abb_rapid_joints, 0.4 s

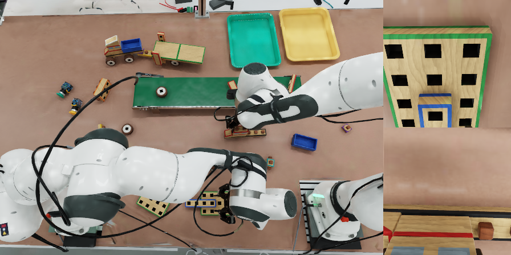R joints 26 16 20 -136 8 139 36, 280 -166 67, -26 -1 -96, 7 -100 -1, 64. L joints -77 49 -20 -78 13 94 -10, -25 -57 72, 0 50 -87, -100 -1 0, 53. Camera -22 4 1024, 31 4 -95, 1 -100 -4
T_ROB_R: MoveAbsJ [26.1,15.8,20.3,-135.6,7.5,139.1,36.5], vmax, fine, tool0;
T_ROB_R: g_MoveTo 64.0;
T_ROB_L: MoveAbsJ [-77.1,49.0,-20.1,-78.2,12.7,94.4,-9.9], vmax, fine, tool0;
T_ROB_L: g_MoveTo 52.9;

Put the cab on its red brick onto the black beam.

T_ROB_R: MoveAbsJ [26.5,18.2,19.8,-135.5,6.3,140.2,37.5], vmax, fine, tool0;
T_ROB_R: g_MoveTo 23.6;
T_ROB_L: g_MoveTo 53.3;
